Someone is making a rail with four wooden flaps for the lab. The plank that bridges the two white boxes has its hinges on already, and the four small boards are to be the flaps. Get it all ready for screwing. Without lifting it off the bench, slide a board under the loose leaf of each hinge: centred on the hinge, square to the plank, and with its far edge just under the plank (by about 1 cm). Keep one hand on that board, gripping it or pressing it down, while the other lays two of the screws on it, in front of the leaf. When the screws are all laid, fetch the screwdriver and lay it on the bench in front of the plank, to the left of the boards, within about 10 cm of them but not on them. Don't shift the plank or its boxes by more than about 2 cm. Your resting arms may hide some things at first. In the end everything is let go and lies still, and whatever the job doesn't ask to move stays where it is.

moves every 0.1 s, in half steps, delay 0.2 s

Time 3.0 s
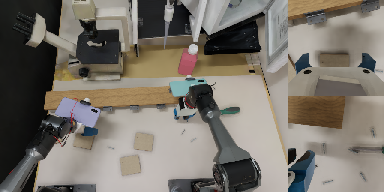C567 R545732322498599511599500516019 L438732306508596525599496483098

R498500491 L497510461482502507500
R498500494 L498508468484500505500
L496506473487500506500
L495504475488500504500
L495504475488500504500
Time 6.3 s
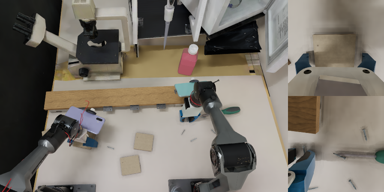C567 R553744322500600500599500517019 L436745295501600507598500482098

R507520499 L496518501
R507522499 L496518501
R507524499 L496518501
R507526499 L496518501
R507526499 L496518501
R507526499 L496518501
R507526499502498499495 L496518501
R507526499502498499495 L496518501
R506526501500498500495 L496518501
R503526500500498500495 L496518501
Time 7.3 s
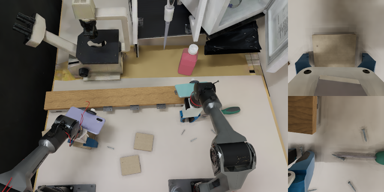C567 R554745322500600501599499517015 L436746295501600506598500482098

R502526499500498500495 L496518501
R502524499500498500495 L496518501
R499524498500498500495 L496518501
R497524497498498501495 L496518501
R497524497 L496518501
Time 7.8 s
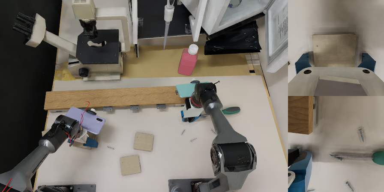C567 R555745322501600502599499517003 L436746295501600506598500482098

R497524497 L496518501
R497524497 L496518501
R497524497498498501508 L496518501
R497524497 L496518501
R497524497 L496518501
R497524497 L496518501
R497524497 L496518501
R497524497 L496518501
R497524497 L496518501
R497524497 L496518501
R497524497 L496496501
R497524497 L497474500
R497524497 L496476498
R497524497 L496482501
R497524497 L496496501
R499524496 L497506503
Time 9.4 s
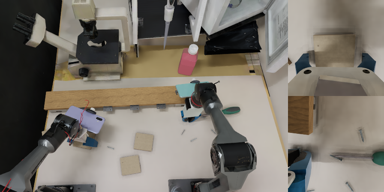C567 R555745322501600502599499517003 L436744295501600506598500482098

R499524496 L498506504
R497524497 L497504503
R497524497 L496504501
R497524497 L497506500502500499472
R499524496 L496506501502500499472
R497524497 L496506501502500499485
R497524497 L498504501
